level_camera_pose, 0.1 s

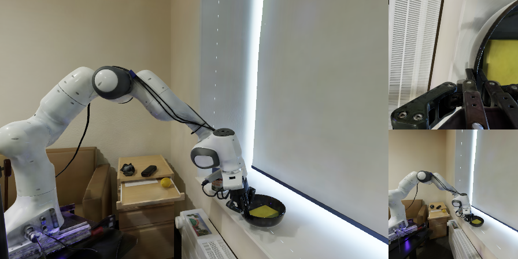R 202 416 754, 31 93 20, 82 -36 44, 9. Camera 479, 0 13 99, 100 -1 0
R550604439531593520582464544009

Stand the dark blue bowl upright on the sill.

R553604438532593517582463544000
